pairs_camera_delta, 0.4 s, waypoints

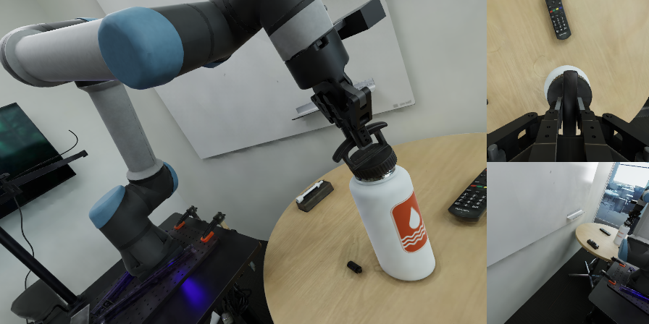R 177 -42 366, 57 76 30, 13 28 -95, 16. Camera 455, -48 -82 -31

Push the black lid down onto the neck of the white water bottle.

position x=+6 y=+2 z=+1 rotation rx=-0.4 ry=-1.4 rz=+4.4 grip=-16
